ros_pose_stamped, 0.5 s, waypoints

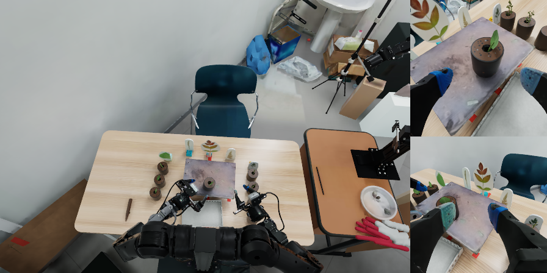R 264 -150 249, 85 51 -13, 52 -86 -1, 40. L 283 28 174, 66 -64 -40, -73 -68 -12, 87. Camera -124 15 1309, 52 0 -85, 4 -100 2
right_pose: {position: {x: 0.2638, y: -0.1501, z: 0.2493}, orientation: {x: -0.723, y: -0.198, z: -0.636, w: 0.180}}
right_gripper: {position: 0.0403}
left_pose: {position: {x: 0.2832, y: 0.0278, z: 0.1741}, orientation: {x: 0.753, y: -0.364, z: 0.521, w: 0.171}}
left_gripper: {position: 0.0873}

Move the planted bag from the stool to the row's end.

right_pose: {position: {x: 0.2629, y: -0.1541, z: 0.2514}, orientation: {x: -0.726, y: -0.201, z: -0.633, w: 0.177}}
right_gripper: {position: 0.0408}
left_pose: {position: {x: 0.2867, y: 0.0240, z: 0.1703}, orientation: {x: 0.752, y: -0.365, z: 0.521, w: 0.172}}
left_gripper: {position: 0.0884}
